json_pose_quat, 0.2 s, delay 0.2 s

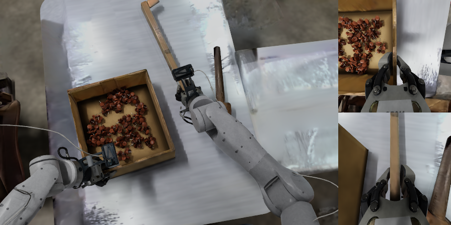R 663 -57 49, 76 21 -62, 25 -97 -3, 23. L 377 207 88, 15 -65 -74, -98 -21 -1, 9. Camera 118 60 1209, 36 -4 -93, -12 -99 0
{"right": {"position": [0.663, -0.057, 0.049], "rotation": [0.069, -0.893, -0.105, -0.431], "gripper": 0.023}, "left": {"position": [0.377, 0.207, 0.088], "rotation": [0.220, 0.725, -0.588, 0.283], "gripper": 0.009}}

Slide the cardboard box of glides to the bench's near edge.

{"right": {"position": [0.675, -0.055, 0.023], "rotation": [0.056, -0.893, -0.111, -0.433], "gripper": 0.000}, "left": {"position": [0.308, 0.209, 0.086], "rotation": [0.226, 0.724, -0.589, 0.279], "gripper": 0.000}}
